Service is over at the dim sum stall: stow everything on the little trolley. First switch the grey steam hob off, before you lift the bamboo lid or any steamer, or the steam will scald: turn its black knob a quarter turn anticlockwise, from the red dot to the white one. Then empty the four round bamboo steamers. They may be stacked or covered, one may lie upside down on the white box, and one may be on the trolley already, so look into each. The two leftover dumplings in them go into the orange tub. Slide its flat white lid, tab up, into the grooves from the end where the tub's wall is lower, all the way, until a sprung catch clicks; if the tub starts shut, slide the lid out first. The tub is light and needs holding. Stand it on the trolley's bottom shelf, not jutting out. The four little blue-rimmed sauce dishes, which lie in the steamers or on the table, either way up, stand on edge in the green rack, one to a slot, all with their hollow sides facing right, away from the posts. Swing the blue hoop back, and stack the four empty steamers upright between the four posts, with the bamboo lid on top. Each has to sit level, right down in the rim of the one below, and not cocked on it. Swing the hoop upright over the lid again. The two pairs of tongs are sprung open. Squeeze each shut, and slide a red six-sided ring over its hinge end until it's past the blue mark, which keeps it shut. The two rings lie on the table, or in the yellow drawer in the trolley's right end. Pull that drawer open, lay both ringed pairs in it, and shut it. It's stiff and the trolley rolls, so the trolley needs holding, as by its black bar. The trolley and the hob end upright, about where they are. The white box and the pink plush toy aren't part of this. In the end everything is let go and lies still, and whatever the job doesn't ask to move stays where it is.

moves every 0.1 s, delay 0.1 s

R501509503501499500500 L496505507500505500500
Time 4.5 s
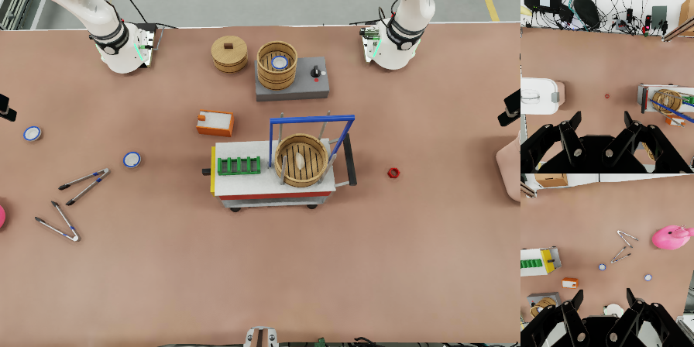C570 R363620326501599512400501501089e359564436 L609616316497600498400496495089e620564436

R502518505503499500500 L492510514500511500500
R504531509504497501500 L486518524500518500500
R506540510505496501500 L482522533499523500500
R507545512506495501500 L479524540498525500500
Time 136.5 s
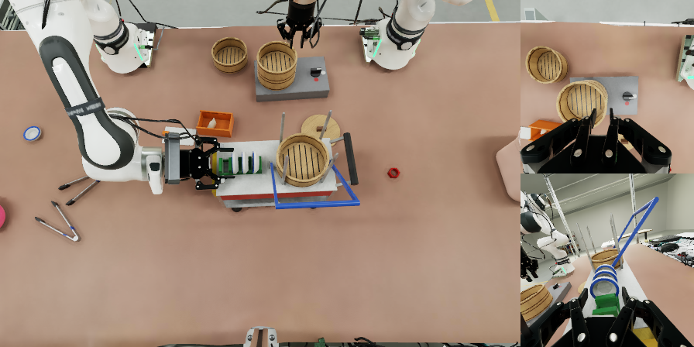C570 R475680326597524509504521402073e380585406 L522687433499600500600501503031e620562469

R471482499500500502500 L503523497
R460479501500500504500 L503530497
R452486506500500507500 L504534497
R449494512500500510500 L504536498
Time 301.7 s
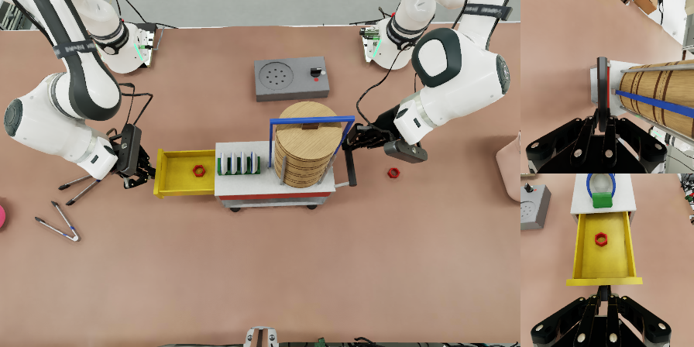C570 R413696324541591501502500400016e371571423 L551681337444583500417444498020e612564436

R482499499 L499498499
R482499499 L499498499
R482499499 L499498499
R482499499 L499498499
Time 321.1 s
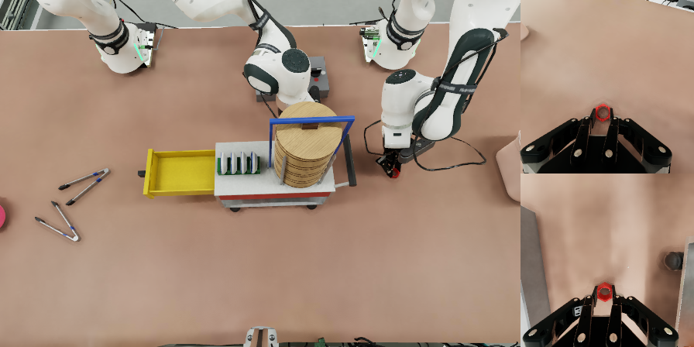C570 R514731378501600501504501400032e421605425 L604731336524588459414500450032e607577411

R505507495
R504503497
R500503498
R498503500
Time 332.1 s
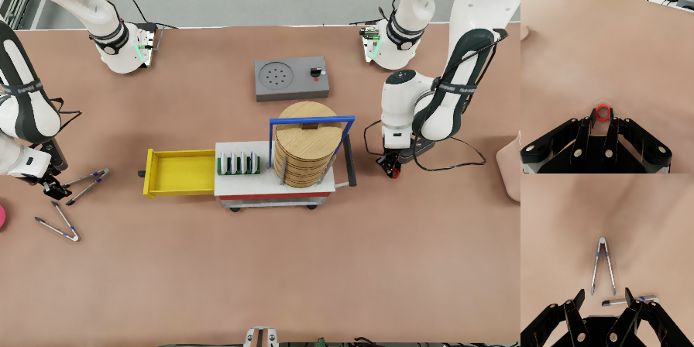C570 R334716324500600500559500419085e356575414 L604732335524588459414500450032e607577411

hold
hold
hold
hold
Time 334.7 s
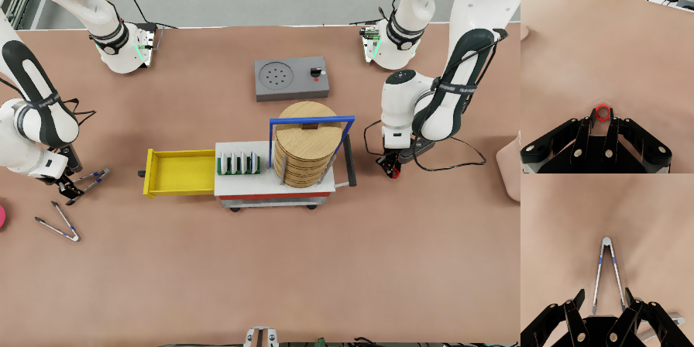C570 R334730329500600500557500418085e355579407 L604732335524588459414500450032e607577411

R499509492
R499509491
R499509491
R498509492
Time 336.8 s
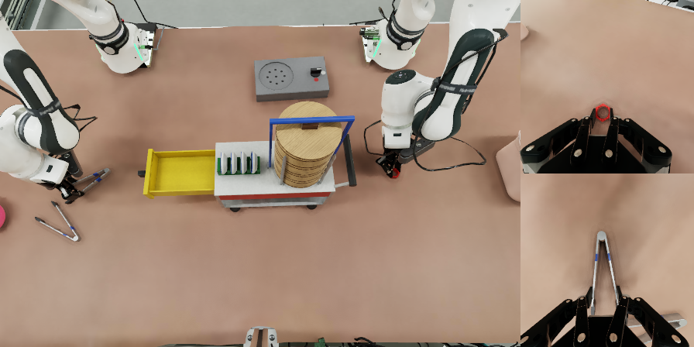C570 R334733326500600500556500417048e355582404 L604732335524588459414500450032e607577411

R500500503501500500460
R499501503500500500467
R499500502500500500483
R499500502500500500484
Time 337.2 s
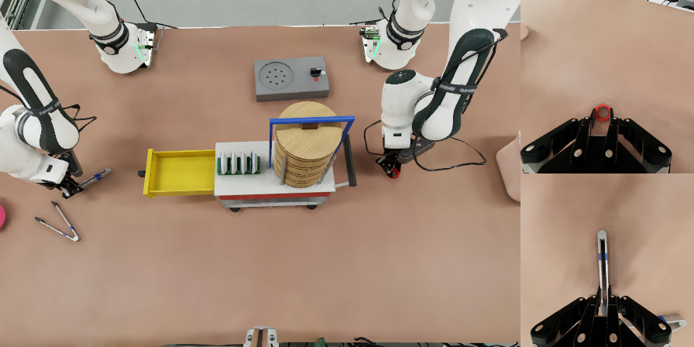C570 R334733326500600500556500417016e355582405 L604732335524588459414500450032e607577411

R499500502500500500484
hold
hold
hold
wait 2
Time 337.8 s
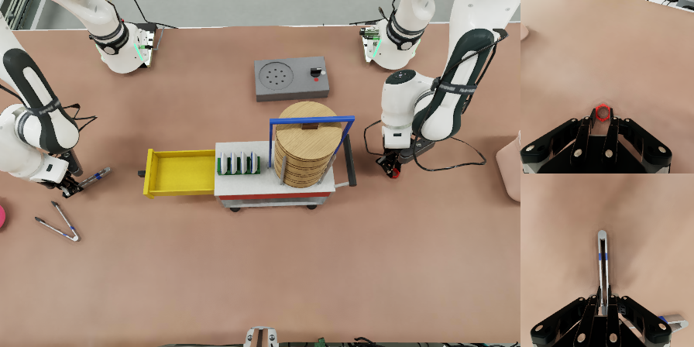C570 R334733327501600501556500417016e355582405 L604732335524588459414500450032e607577411

hold
R500491499 L500490500
R500481499 L500481500
R507463502500500499490 L495462504500498501490
R515448505501501498490 L490444508500496503490
R526445510502502497490 L478432517500492506490
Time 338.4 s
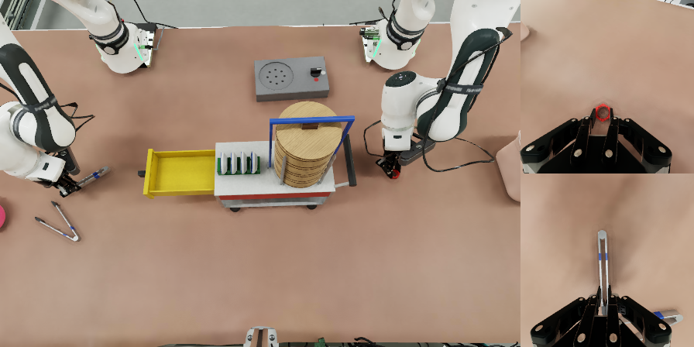C570 R334728327502600500556499417017e355579408 L604730334525589462415501448032e607576413

R534449515502503497490 L469427528500489508490
R527466513502504499490 L477441530499492505490
R525476513502504499490 L479448535500492504490
R522481512503504499490 L480455535501491504490
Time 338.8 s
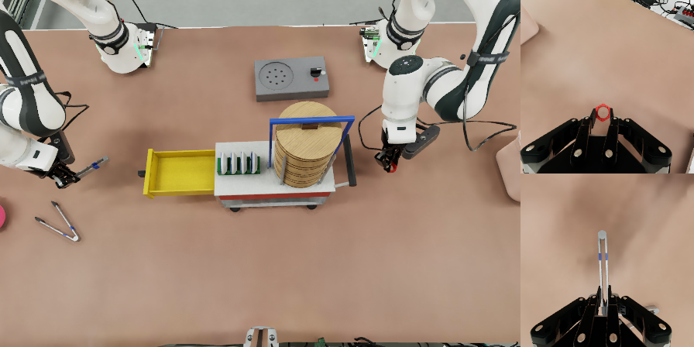C570 R343714330507600502555498417017e356572418 L595716336521591465420495440032e611569425

R520483510503504499490 L481459532502491504490
R524480509502505499490 L478457531502490505490
R527477508502505498490 L476455531502490506490
R527477508502505498490 L478457530502491506490
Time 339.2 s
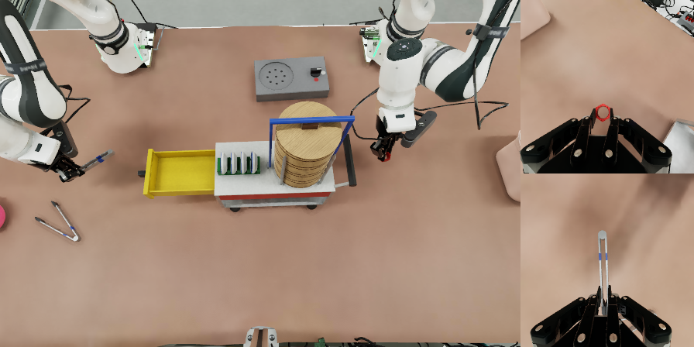C570 R348709333509600504554499416017e357569423 L587707342519594470428493431032e614565435

R529475509502505497490 L478455531503491506490
R530474509502506497490 L477455532504490507490
R528476508502506497490 L479458530503491507490
R530475508502506497490 L477457528504490508490
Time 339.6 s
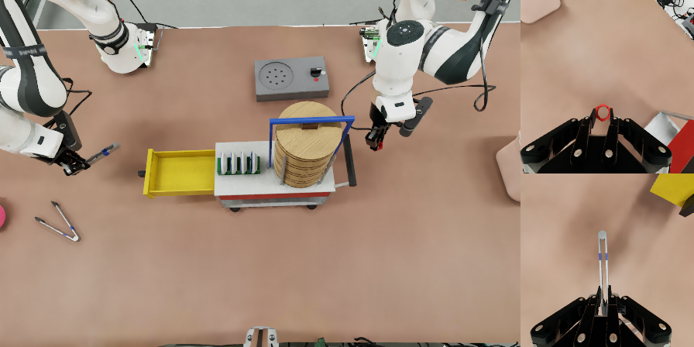C570 R356703337512599506552499414017e358567429 L579698348514596476437490423032e616563443

R531474508502506497490 L475456527504490509490
R529476507501506497490 L478459524504491508490
R532473509502506496490 L473456523505490510490
R535470511502507496490 L468453525507488512490
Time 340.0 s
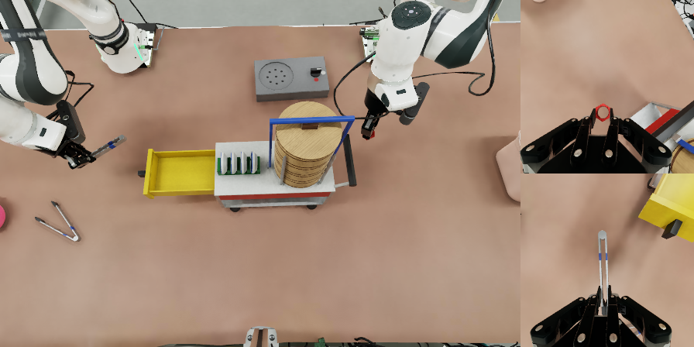C570 R364697340516598508549499413017e358565435 L570690353507598482448488415032e619562449

R539467512502507495490 L464450525509487514490
R541465512502507495490 L462448525509487515490
R542464513503507495490 L463450523509488515490
R541464513503507495490 L464452523509488515490
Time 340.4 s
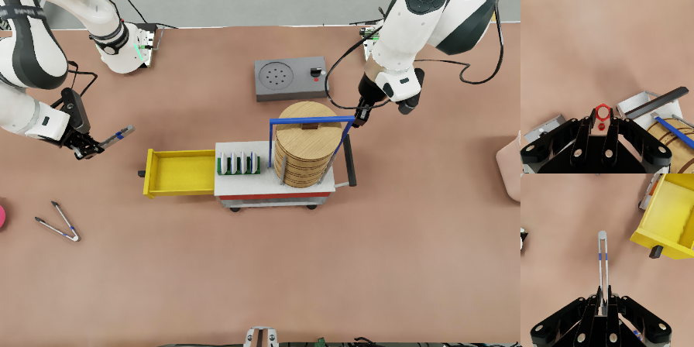C570 R374688344521597510546499411017e358563441 L558679357494599492462490408032e622561453

R541464513503508495490 L465457522509488514490
R540465513503508496490 L466459522509488514490
R540465513503508496490 L465462521508488513490
R540465512503507496490 L465464521508488513490
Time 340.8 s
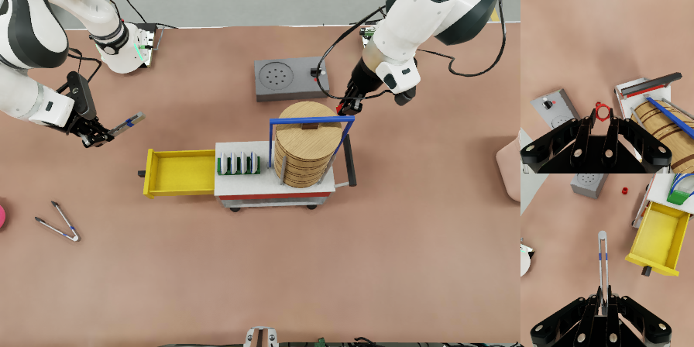C570 R386679348527595512542499409017e358562448 L546669360479598499475493403032e623561454

R529474507502506497490 L476471519506491509490
R529476507502506497490 L475472519506491509490
R532476507502506497490 L472472519506490510490
R537479510502506497490 L464471520506489512490
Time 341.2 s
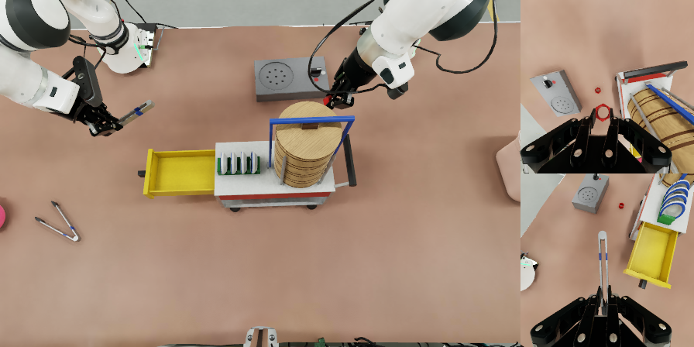C570 R395671352531594513540499408017e358561454 L537664363468595502486497401032e623561454

R542482511502505498490 L460471519506488512490
R539487510501505499490 L457474518505488512490
R534491509501504500490 L455477517505488511490
R522494504501504500490 L454480515504488510490
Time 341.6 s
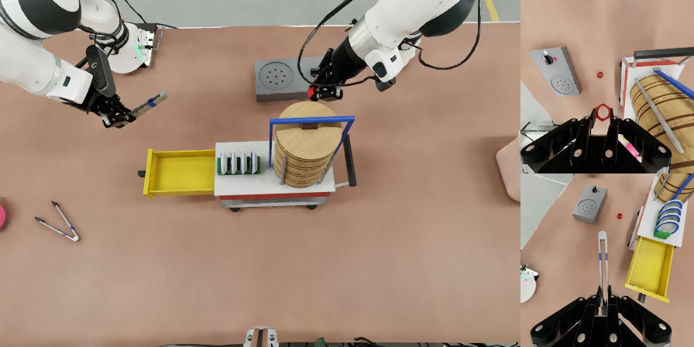C570 R405667356534593514538500408016e358561457 L525658366456590503498502400032e622561454

R513495500500504500490 L453483513504488510490
R507496496500505500490 L452485511505489510490
R505496495500505500490 L451487510505489510490
R505495494499505500490 L451488508506489510490
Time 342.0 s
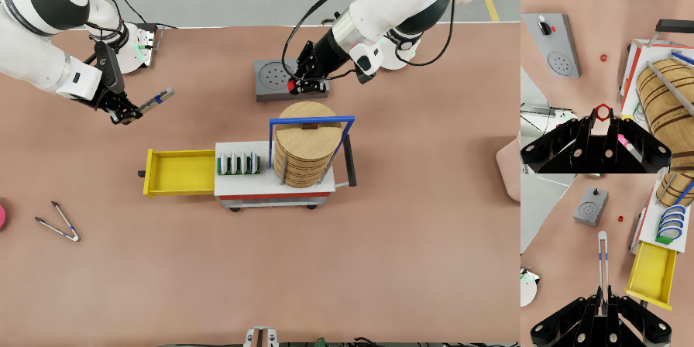C570 R409667358534593515539501408016e359561458 L511655368447584501509507401032e620561453

R505495494499504500490 L450488508506490511490
R505496495499503500490 L450489508506491511490
R504496497 L450489507506491511490
R503498498 L449489506506491511490
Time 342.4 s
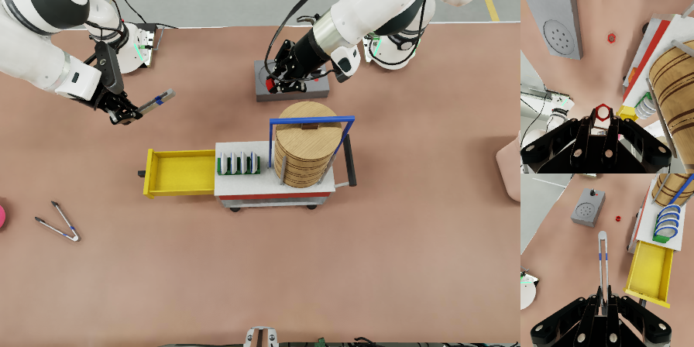C570 R409666357534593513536500407016e358561458 L497655369438578499519514403032e614562449

R502499498 L449489505506492512490
R501499498 L448489505506493513490
L449490504505494513490
L449490503505494513490
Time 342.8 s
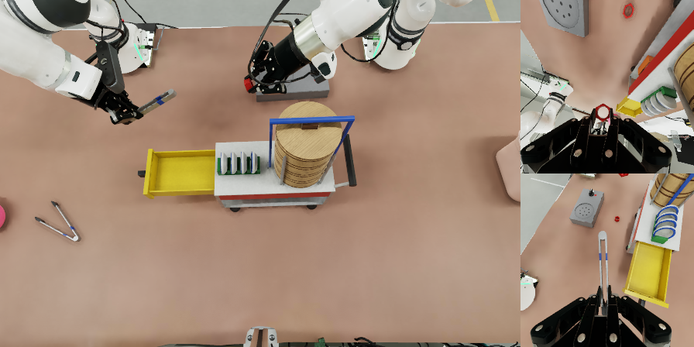C570 R410666357534593513535500406016e358561458 L483655370429570498527524407032e606563445

L448490502505495513490
L447489502505495513490
L447489501505495513490
L446489501505494514490
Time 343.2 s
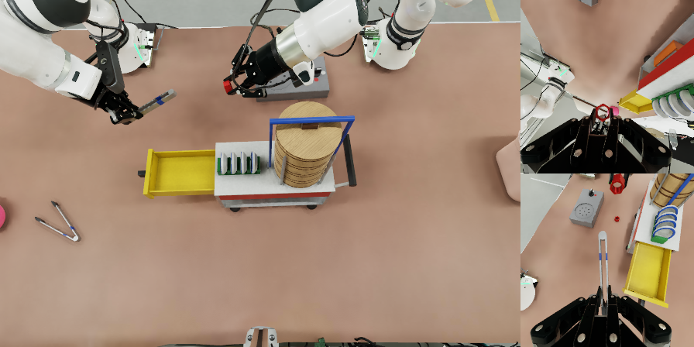C570 R410666357534593512535500406016e358561458 L469657370421562497530534411032e597566441

L449488501504495513490
L460486501502497510490
L465485501502497509490
L470482501502497509490
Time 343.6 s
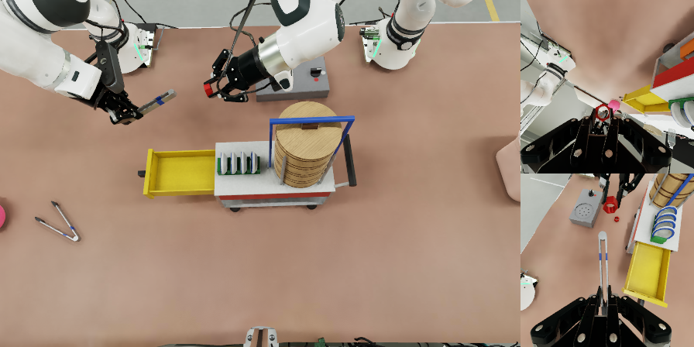C570 R410666357534593512535499406016e358561458 L456659369416554495532542415032e589571436

L472481502502498509490
L475481504501498508490
L479481504500499506490
L482481505500499505490
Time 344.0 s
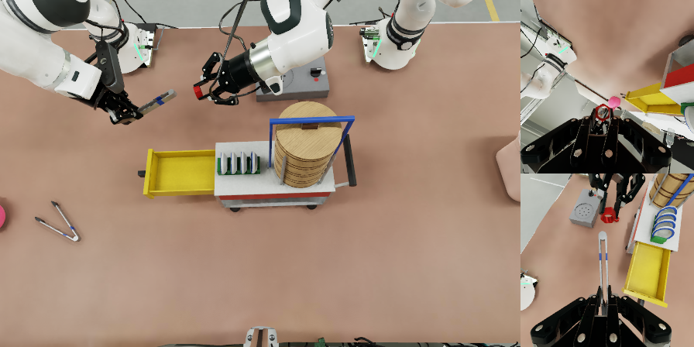C570 R410666357534593512535499406016e358561458 L450660368413548493532547418032e584573433

L484480505500500505490
L484480505500500505490
L485480505499500506490
L484480505500500506490
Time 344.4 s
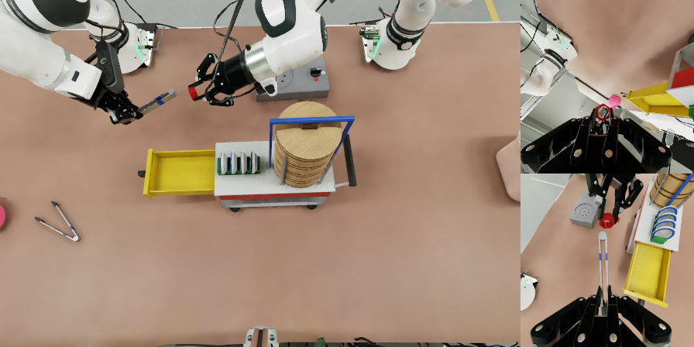C570 R410666357534593512535500406016e358561458 L446660368412546493532549419032e582575432

L486480506499500505490
L489479506499501504490
L491479506499501504490
L493478506499501503490
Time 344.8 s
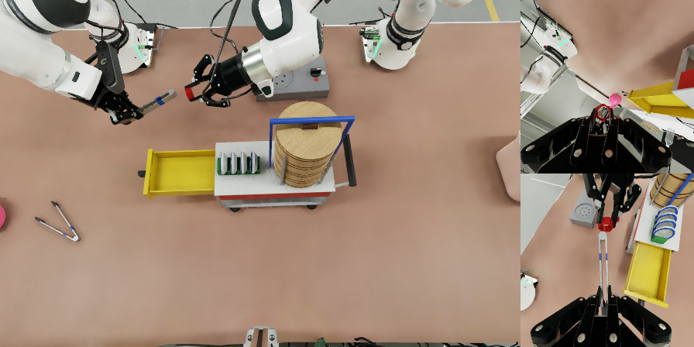C570 R410666357534593513535500406016e358561458 L444660368411545492532550420032e581576432

L494478506499501503490
L494478507499501503490
L496481506
L500486505
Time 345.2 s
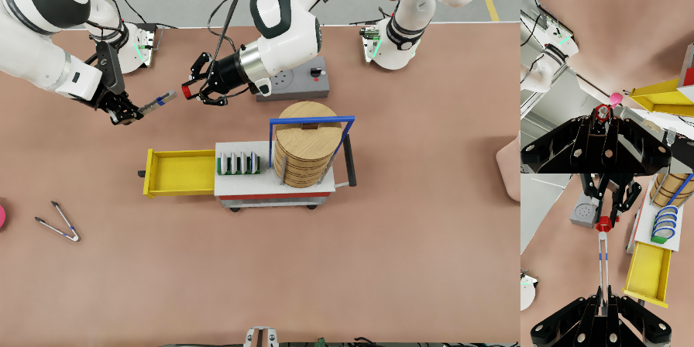C570 R410666357534593513535500406016e359561458 L442658368410543492531550419032e581576432

L503491504
L504495503
L504500502
L504503503
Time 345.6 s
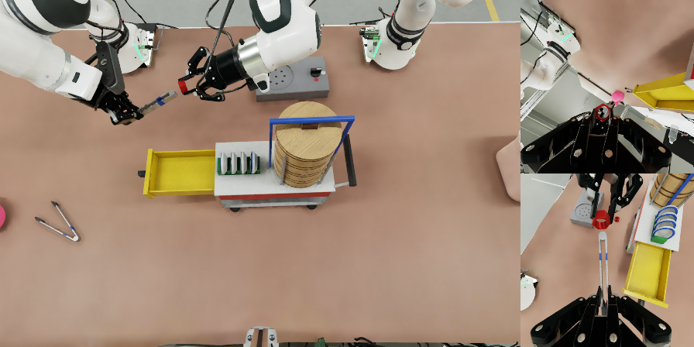C570 R410666357534593513535500406016e359561458 L441654369409542492530550419032e581576432

L504504503
L503503502
L502500501
hold
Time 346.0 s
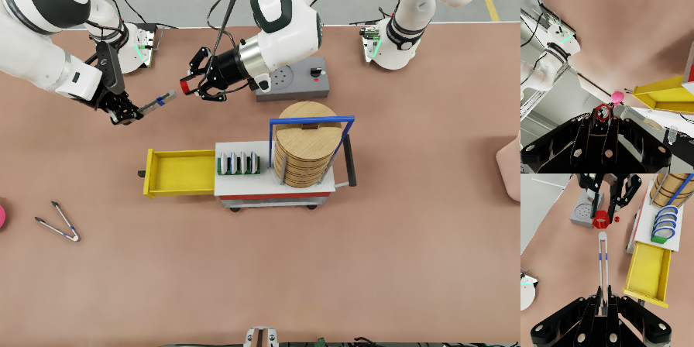C570 R410666357534593513535500406016e359561458 L442655369410542492530550419032e582575433

hold
hold
hold
hold
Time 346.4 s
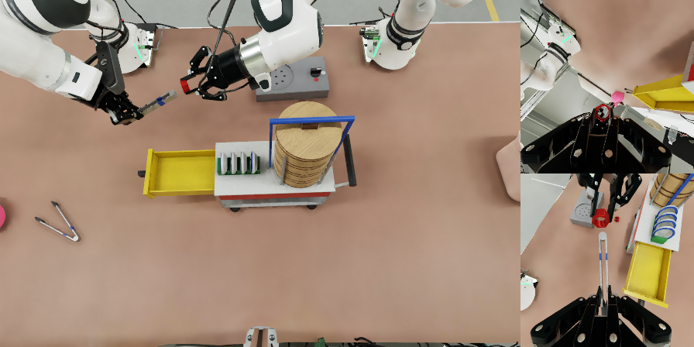C570 R410666357534593513535500406016e359561458 L443655369410542492530550419032e582575433

hold
R503500503
R506499505
R510499507
R513498509500501500490
R515498509
R517498509
R515500508
